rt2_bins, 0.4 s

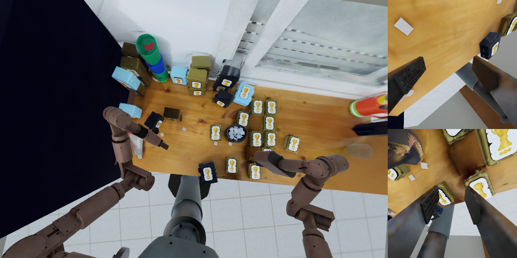R 386 -276 143, -12 21 -97, -34 -93 -16, 42. L 348 235 106, -27 -49 -83, -12 -83 54, 82. Camera 416 57 946, 7 2 -100, 24 -97 -1

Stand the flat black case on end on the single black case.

0 100 179 116 130 155 87 124 96 64 119 57 105 101 0
